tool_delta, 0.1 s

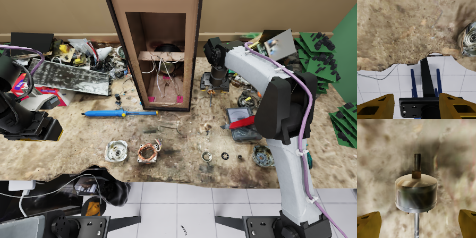R 158 508 478, 7 96 29, 99 -3 -15, 67. L -365 376 176, 0 100 -1, 100 0 0, 38. Camera 556, 0 85 53, 100 0 0

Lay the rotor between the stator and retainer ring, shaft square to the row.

R507497501502503502501 L500500500500500500499
